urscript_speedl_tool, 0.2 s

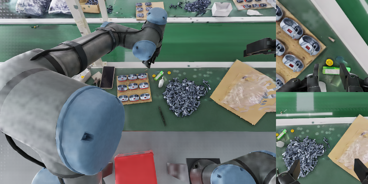R 380 344 300, 3 89 46, 100 -2 -3, 88. L 64 643 494, -2 100 6, 62 -4 79, 36. Camera 759, -1 90 44, 100 1 0

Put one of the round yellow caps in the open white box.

speedl(in_tool([0.000, 0.000, 0.000, 0.00, 0.00, 0.00]), a=5) # right
rq_move(0) # right
speedl(in_tool([-0.202, 0.187, 0.006, 0.08, -0.10, 0.07]), a=5) # left
rq_move(149) # left
